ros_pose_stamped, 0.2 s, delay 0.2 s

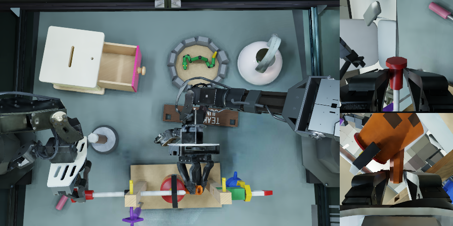R -93 -68 142, -100 4 -5, 1 -70 -71, 21. L -99 190 176, -77 -2 -64, 64 2 -77, 19. Camera 2 -8 858, 12 0 -99, -1 -100 0
right_pose: {position: {x: -0.0928, y: -0.0676, z: 0.1418}, orientation: {x: -0.673, y: -0.267, z: 0.630, w: 0.280}}
right_gripper: {position: 0.0211}
left_pose: {position: {x: -0.0991, y: 0.1898, z: 0.1760}, orientation: {x: -0.632, y: -0.649, z: 0.304, w: 0.294}}
left_gripper: {position: 0.0190}

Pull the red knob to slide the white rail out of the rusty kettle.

right_pose: {position: {x: -0.0928, y: -0.0676, z: 0.1417}, orientation: {x: -0.673, y: -0.267, z: 0.630, w: 0.281}}
right_gripper: {position: 0.0000}
left_pose: {position: {x: -0.0988, y: 0.2190, z: 0.1770}, orientation: {x: -0.632, y: -0.650, z: 0.300, w: 0.298}}
left_gripper: {position: 0.0000}
